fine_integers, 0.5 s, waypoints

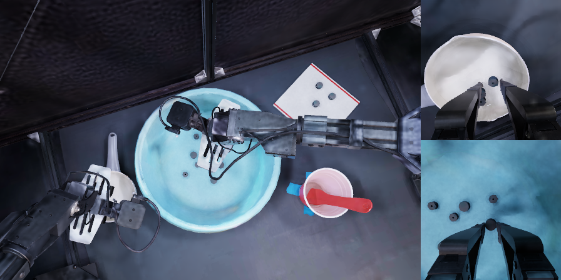R 269 52 32, 14 18 -97, 77 -64 -1, 15. L 210 324 24, 1 -1 -100, -86 50 -1, 22. Camera 132 98 751, 19 -6 -98, -31 -95 0
26855,5211,3212,-27371,-12833,-3110,1494,20990,32393,2354,-15651,27198,-132,2164

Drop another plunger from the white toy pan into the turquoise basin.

26828,5308,3182,-27285,-12820,-3253,2986,20894,32506,2196,-15762,27156,38,2240
